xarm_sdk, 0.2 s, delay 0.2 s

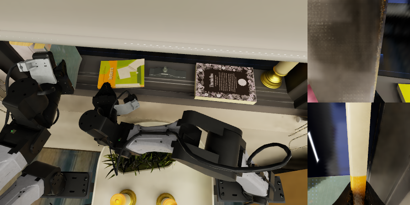R 297 160 133, 98 16 -13, -12 -4 -99, 12. L 316 283 226, 98 7 -18, 7 -100 0, 27. Camera -22 -2 708, 42 1 -91, 2 -100 0
right.set_servo_cartesian([297.3, 159.7, 132.5, -97.2, -1.0, -80.6])
right.set_gripper_position(104)
left.set_servo_cartesian([316.5, 282.9, 225.9, 179.6, -79.4, 4.4])
left.set_gripper_position(245)

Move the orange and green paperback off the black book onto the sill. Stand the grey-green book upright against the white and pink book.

right.set_servo_cartesian([300.7, 157.5, 119.8, -97.0, 0.1, -79.3])
right.set_gripper_position(453)
left.set_servo_cartesian([334.3, 296.1, 222.0, 181.0, -82.5, 1.2])
left.set_gripper_position(96)
